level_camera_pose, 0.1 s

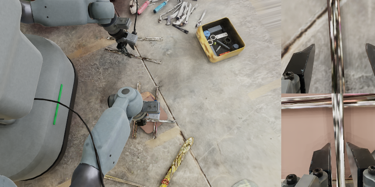R 23 938 176, 21 98 -2, -6 -1 -100, 16. L -46 941 524, 35 93 -11, -31 0 -95, 49. Camera 979, 0 95 31, 100 0 0
R506735294521598498494499400016 L488735381535593489469500405049

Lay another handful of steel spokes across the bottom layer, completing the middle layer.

R506736294521598498494500400000 L488736381536593490473500404050
